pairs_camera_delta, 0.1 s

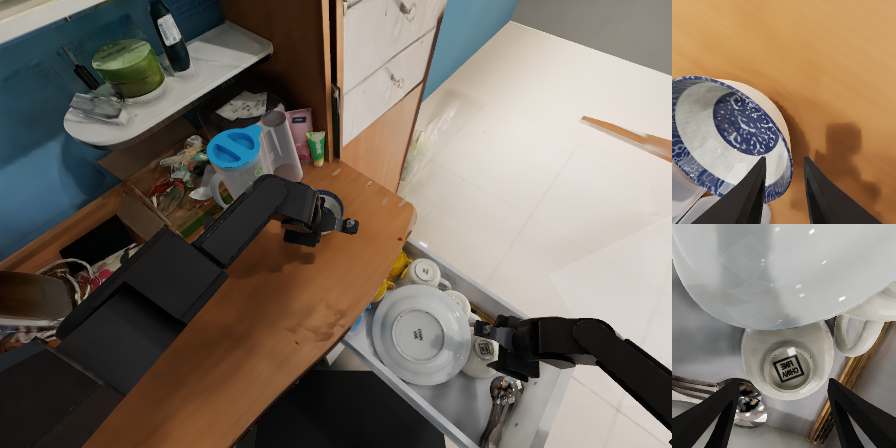R 349 278 663, -21 45 87, 31 -81 49, 69. L -57 12 672, 6 25 97, -18 95 -24, 29. Base. Camera 646, -2 -50 -86

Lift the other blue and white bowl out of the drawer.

R: position x=-1 y=+4 z=+4 rotation rx=-0.3 ry=+0.0 rz=+0.0 grip=+1 | L: position x=+3 y=-3 z=-5 rotation rx=+0.4 ry=+0.5 rz=+0.3 grip=+1 | base forward=+0 left=+0 turn_left=+0.0
